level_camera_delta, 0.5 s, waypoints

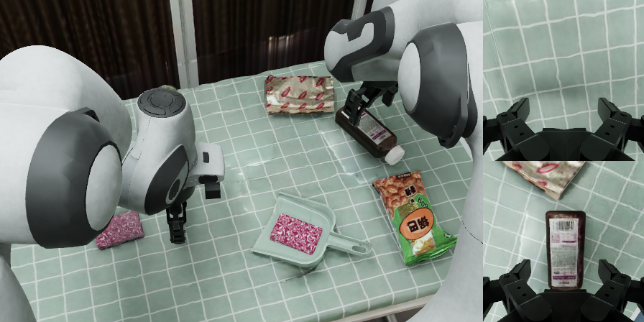R 264 938 801, 0 100 0, 80 0 60, 85. L -118 974 570, -1 100 0, 10 0 -99, 85. Camera 1019, 0 81 59, 100 0 0

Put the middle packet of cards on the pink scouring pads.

R500500500500500500501 L396500496500477498500
